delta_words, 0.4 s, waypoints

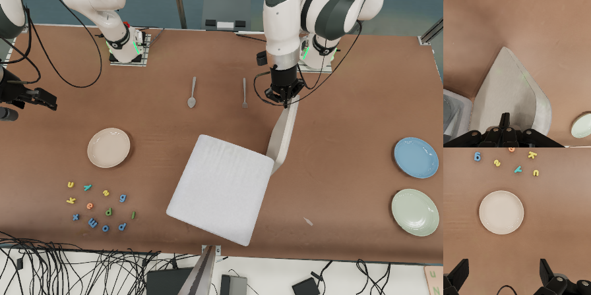R -545 597 327, -8 99 9, -100 -8 3, 89. L 222 684 386, 26 93 -26, 95 -21 23, 0. Camera 1030, 0 95 32, 100 0 0

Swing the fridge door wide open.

L right 7 up 9 near 4 tipnear 1 cw 1
